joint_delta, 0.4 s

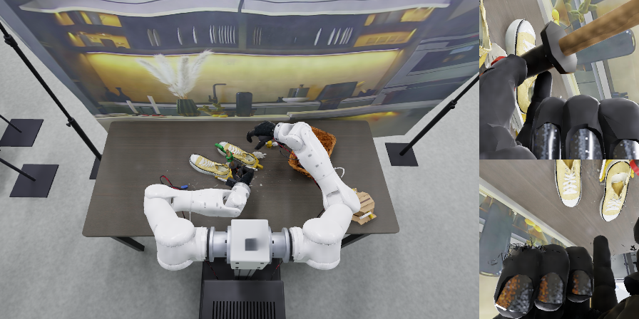R joints -46 -55 54 -97 -29 -18 51, 483 -46 299, -37 46 -81, -85 -51 10, 33, tips -1 -136 204, 2 -173 197, 2 -128 109, 15 -127 98, 24 -125 89. L joints 42 -61 9 -112 117 -7 -67, 420 39 164, 57 59 -57, 75 -66 7, 14, tips -8 147 188, -2 162 181, -18 123 105, -6 123 92, 0 126 80. Camera -151 42 1347, 47 -2 -88, 0 -100 2

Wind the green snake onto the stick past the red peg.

R430517526505540494448499l500500500 L514457520519490484522486t500499500i500500500r500500500l500500500
